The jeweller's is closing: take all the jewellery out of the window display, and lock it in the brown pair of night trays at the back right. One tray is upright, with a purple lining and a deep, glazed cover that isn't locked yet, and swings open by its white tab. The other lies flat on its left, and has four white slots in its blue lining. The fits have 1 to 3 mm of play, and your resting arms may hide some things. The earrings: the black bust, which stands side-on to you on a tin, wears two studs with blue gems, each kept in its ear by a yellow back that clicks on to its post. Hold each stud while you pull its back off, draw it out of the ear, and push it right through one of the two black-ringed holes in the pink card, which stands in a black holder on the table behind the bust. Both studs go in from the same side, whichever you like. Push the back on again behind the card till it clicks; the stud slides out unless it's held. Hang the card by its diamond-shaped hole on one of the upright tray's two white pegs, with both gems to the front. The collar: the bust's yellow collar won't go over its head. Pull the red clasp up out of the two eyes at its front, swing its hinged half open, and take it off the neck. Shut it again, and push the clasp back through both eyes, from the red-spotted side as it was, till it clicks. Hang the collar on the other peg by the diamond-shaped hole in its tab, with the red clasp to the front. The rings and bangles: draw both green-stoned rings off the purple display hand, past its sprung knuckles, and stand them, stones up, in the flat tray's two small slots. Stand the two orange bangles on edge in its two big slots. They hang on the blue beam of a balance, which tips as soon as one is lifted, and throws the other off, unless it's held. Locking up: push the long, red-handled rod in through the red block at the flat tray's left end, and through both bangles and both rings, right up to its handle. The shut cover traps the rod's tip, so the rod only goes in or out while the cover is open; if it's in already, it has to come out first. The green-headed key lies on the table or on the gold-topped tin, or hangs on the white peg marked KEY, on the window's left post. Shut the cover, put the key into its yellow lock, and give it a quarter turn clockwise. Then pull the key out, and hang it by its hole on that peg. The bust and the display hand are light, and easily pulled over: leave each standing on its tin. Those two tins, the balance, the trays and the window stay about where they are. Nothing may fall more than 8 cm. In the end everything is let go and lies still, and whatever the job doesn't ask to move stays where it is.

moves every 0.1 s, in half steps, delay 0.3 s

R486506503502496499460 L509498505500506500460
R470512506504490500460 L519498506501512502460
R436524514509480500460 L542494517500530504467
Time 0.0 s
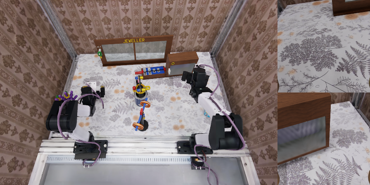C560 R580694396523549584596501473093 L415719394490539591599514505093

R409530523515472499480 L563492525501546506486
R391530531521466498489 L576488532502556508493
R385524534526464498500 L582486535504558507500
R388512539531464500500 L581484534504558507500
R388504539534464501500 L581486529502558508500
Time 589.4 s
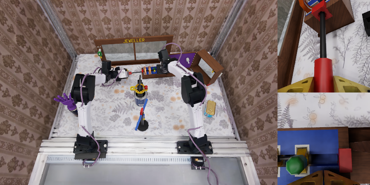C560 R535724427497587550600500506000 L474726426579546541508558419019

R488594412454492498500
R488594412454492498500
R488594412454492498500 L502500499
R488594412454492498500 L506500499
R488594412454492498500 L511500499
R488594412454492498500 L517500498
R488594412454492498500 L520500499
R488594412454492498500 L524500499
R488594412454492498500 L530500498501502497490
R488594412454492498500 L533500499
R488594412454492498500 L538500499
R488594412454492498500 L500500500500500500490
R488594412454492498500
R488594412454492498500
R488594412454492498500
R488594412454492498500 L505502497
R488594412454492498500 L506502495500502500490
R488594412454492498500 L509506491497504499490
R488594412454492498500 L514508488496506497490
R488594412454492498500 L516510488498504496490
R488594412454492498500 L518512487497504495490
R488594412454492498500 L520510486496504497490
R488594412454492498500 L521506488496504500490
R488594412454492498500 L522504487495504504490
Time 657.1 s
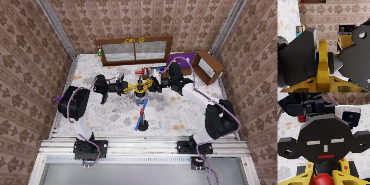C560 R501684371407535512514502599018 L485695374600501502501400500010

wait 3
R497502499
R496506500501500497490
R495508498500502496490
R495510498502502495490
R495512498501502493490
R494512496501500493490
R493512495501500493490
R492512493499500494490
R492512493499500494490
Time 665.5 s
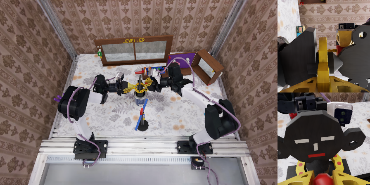C560 R501685373409537519519498598018 L485695374600501502501400500010

R499502494
R499502494
R500502496
R500502496
R500502496
R500502496
R500502496
R500502496
R500502496
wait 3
R499502498
R498502496
R496506497501500497490
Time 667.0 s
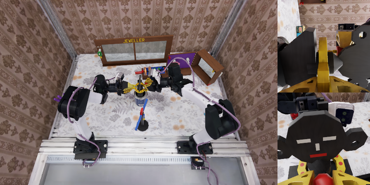C560 R501685373409537518519499598018 L485695374600501502501400500010

R496508497502500495490
R497510499501502493490
R496512502503504492490
R496512502503504492490
R497512504505504491490
R499512503503504492490
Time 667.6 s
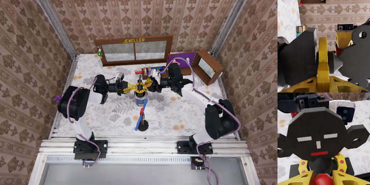C560 R501686373409538517519500598018 L485695374600501502501400500010

R499512503503504492490
R499512503503504492490
R500500500500500500490
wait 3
R498502501502500499490
R499502503501502497490
R499506507504506494490
R499508512505508493490
R497512517506512490490
R497514521507516488490
R497514526509518487490
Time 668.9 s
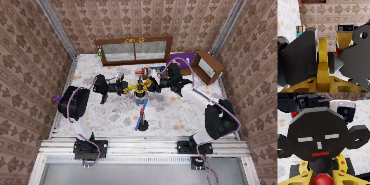C560 R500686372409538518519500598018 L485695374600501502501400501010

R500500500500500500490
R500500500500500500490
hold
hold
hold
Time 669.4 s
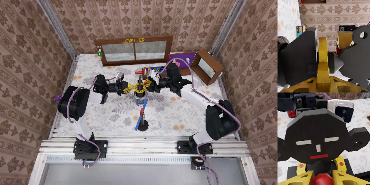C560 R500686373410540520521498598018 L485695374600501502501400501010

R503502505
R505504511
R505506515
R505508520501500502490
R504510522
R502512526
R499512530501496502490
R497506530
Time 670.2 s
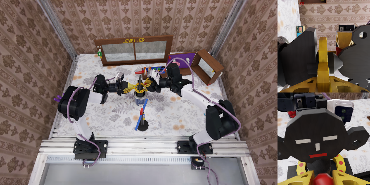C560 R500686373410539520521498598018 L485695374600501502501400500010

R497506535
R497508535505498502490
R497506535505498502490
R495496536508496503490
R492488538512496505490
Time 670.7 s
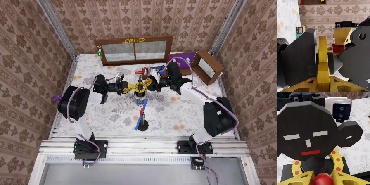C560 R501688375409539517520502598018 L485695375600501503501400500010

R491486536512494505490
R490490534510494506490
R487488537510494506490
R486488536510494506490
R485486534512494505490
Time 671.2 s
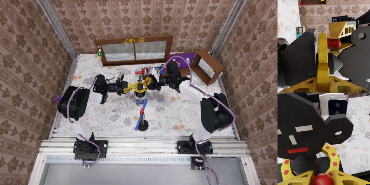C560 R500690378409538516519504598018 L485695375600501503501400500010

R482488531512494505490
R481488529512494505490
R478486528512494505490
R477488527510494506490
R477488527510494506490
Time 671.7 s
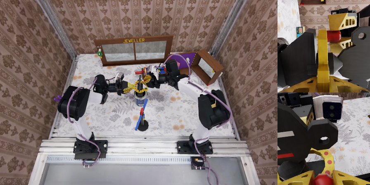C560 R499690382408537515518504598018 L485695375600501503501400500010

R477488525510494506490
R477488522509494505490
R480488519511496504490
R481488516509496505490
R482490513508496503490
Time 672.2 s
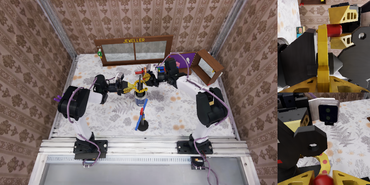C560 R498690385408536514517504599018 L485695375600501503501400500010

R483490515508496503490
R483490515508496503490
R484492512508496503490
R486496512508496503490
R486496512508496503490
